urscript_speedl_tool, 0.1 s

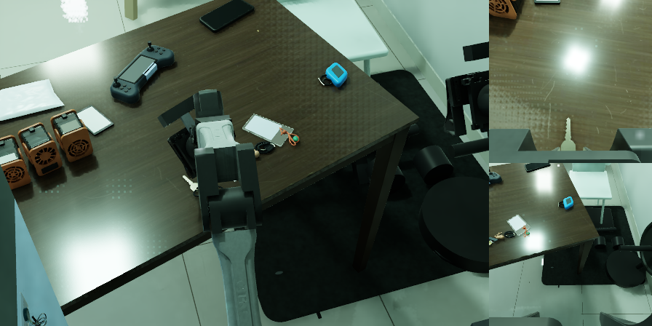R 405 783 789, -20 67 72, 96 -1 27, 73. L -110 1038 897, -41 79 46, 73 -1 68, 28. Camera 1094, 0 75 66, 100 0 0

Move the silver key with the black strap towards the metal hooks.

speedl(in_tool([0.000, 0.000, 0.000, 0.00, 0.00, 0.00]), a=5) # right
rq_move(2) # right
speedl(in_tool([0.013, 0.006, 0.023, 0.00, 0.00, 0.00]), a=5) # left
rq_move(156) # left
